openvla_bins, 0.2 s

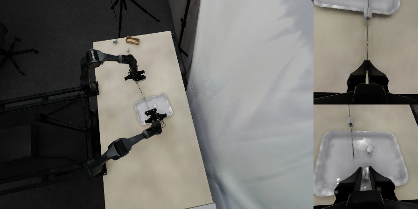R -13 77 1189, -9 -32 94, 95 -32 -2, 20. L -164 -187 1258, 11 55 83, -91 39 -14, 2. Camera 1200, 0 -28 -96

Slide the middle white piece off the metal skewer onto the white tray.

133 125 133 130 124 140 22 128 128 128 128 128 128 0
